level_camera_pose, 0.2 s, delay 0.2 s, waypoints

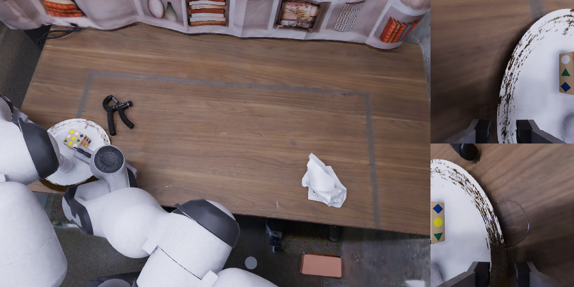R -364 994 286, -37 91 18, 82 41 -40, 22. L -602 991 390, 36 92 -18, 83 -40 -39, 22. Camera 1020, 0 94 35, 100 0 0
R409749321463591518582541460022 L349748348536592482583460461022

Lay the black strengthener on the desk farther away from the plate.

R411743319463591519581541459048 L349742349536592482583460460050
